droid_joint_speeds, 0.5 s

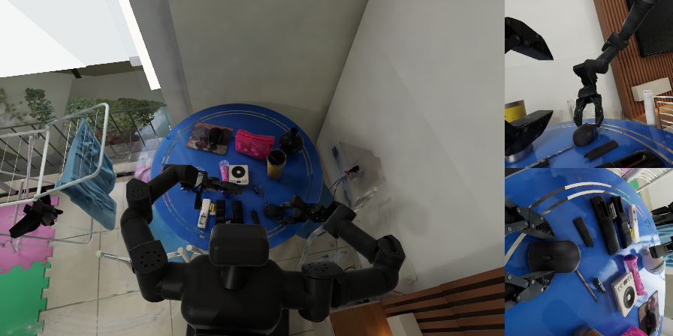R joints -41 -65 73 -100 -37 10 32, 415 -151 25, 18 69 -70, 97 -25 1, 59. L joints -68 35 -92 -58 -74 -46 65, 442 26 174, -11 -99 -1, 26 -2 -97, 86. Camera -129 -42 1389, 49 2 -87, 9 -100 2

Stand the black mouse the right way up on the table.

[0.00, -0.01, -0.01, -0.01, -0.02, 0.00, 0.00, 0.24, 0.00, 0.00, 0.00, 0.00, 0.00, 0.00, 0.00, 0.20]
